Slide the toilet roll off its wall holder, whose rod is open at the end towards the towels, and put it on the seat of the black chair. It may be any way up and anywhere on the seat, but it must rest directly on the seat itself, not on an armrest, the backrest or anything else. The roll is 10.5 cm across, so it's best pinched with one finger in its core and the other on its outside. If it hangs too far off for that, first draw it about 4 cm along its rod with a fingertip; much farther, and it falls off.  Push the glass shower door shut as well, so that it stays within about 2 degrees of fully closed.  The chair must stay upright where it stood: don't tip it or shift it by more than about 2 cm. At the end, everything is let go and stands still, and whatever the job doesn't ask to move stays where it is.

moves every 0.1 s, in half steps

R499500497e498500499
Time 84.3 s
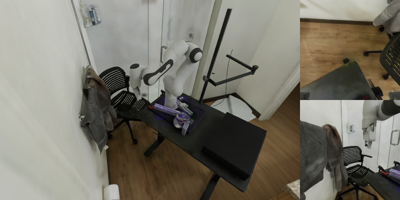C541 R469703492497600498466501594079e579619532

R500502491497496497500e492496499
R497506481493494495500e483492495
R494508469489492491500e469488491
R491510461485488489500e460484487
R490512452483484488500e452482485
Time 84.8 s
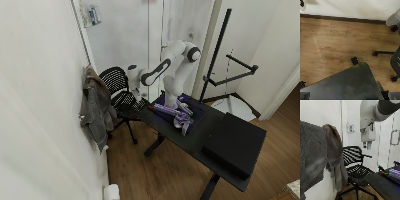C541 R469705485505599489459512590078e573617530

R489514445480484487500e447482481
R487516435476482485500e440482478
R485520430473482486500e431484474
R484522423471482485500e425486472
R482524418468482488500e422490468
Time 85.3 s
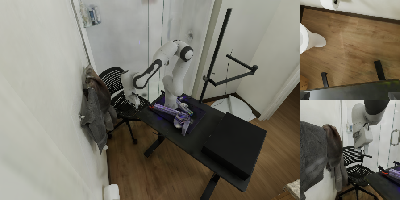C541 R466711467521593469448537577078e556613524

R479526412465482489500e418494462
R476530411463482490500e414500458
R476534406462484492500e411506454
R473538403461488494500e410512452
R473544403460492496500e411520448
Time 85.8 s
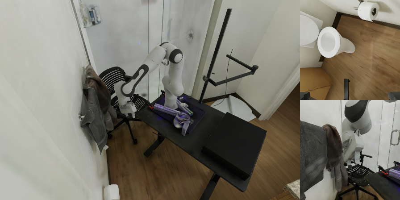C541 R460719443533575443442564551078e534615513

R470550404459494499500e412526446
R468556408462496503500e413534444
R468562408463500505500e418540442
R470566410464504508500e424548440
R469574416467508510500e428554440
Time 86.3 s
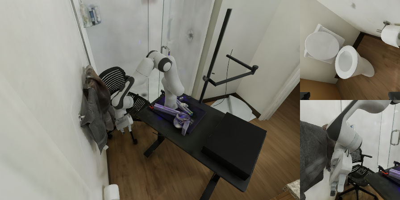C541 R454733421532555423439574527078e515623500

R469580425470510513500e434560441
R471582431472512514500e440564443
R475588437476516516500e446568444
R477592444482516516500e453570447
R480594452486518518500e459572449
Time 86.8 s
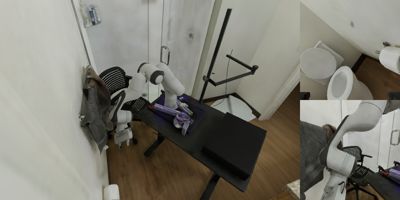C541 R447758403514538408431570518078e499642484

R483594460488518517500e465572454
R486592468490518518500e470570459
R490590474495516517500e475568463
R492584479497518516500e481564468
R495580487500516515500e487560470
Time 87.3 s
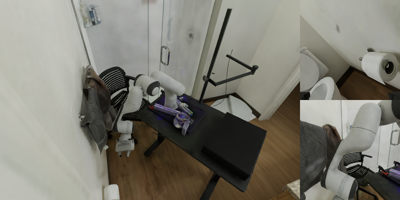C541 R445782396495533406425560525078e492659474

R497574492501514513500e490554474
R498566495501512512500e492550479
R499554497501510512500e495542482
R501542498503508508500e497532486
R501530498502506505500e500522491
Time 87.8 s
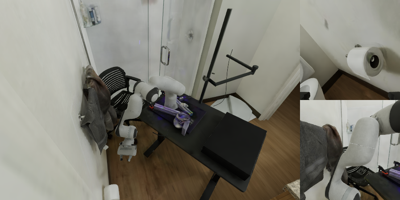C541 R445796395484533407422553533078e490670470

R498518499503504503500e501514494
R498508499e499506497
hold
hold
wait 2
R500502470
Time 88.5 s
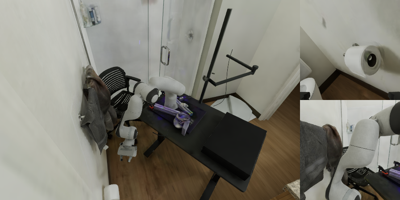C541 R445798395481534408422552535078e490672468

R501504439
R502506425
R500508430
R495506437
R492506438
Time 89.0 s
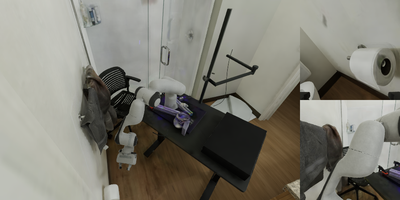C541 R445799379481534408422552535078e493678463

R497508433
R493508431498500499500
R492508433
R490510434
R488510433
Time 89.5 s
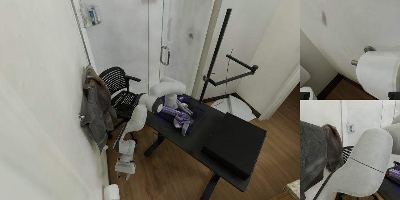C541 R444800362482533407422552534078e497689458

R488508438
R493508462
R490508474
R485506474
R487508470
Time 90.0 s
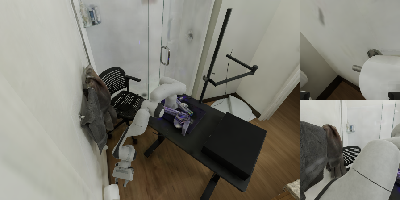C541 R441802350481533408422552534078e500701455

R493508475
R493506482
R491504485
R493504486
R496506485
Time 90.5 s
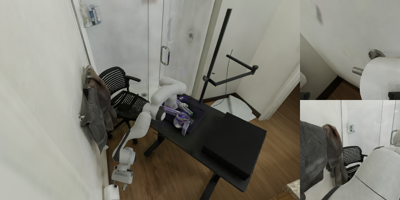C541 R439803346481533408422552534078e503709455

R495504487
R497504488
R498502495
hold
hold
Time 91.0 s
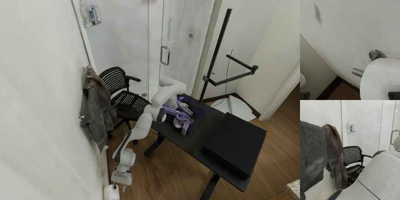C541 R439804344481533408422552535078e504714455

hold
hold
R498504499502500501500
R496508498
R495510498
R495508498
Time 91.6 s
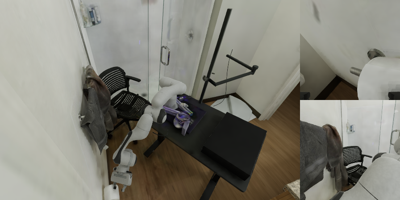C541 R438805344481534408422552535078e505717456

R495506498
R495506498
R500500500
R500500500
hold
